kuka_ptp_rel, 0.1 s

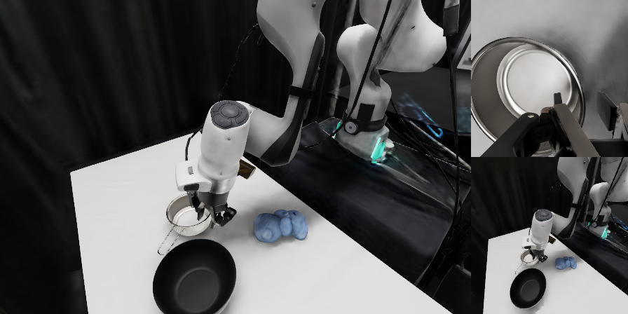R joints 7 32 -10 -125 -32 163 2, 569 -43 41, 12 -23 -97, -45 85 -26, 38. Camera 723 355 533, -44 -70 -56, -83 55 -3

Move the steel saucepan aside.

GRIP(34.1)
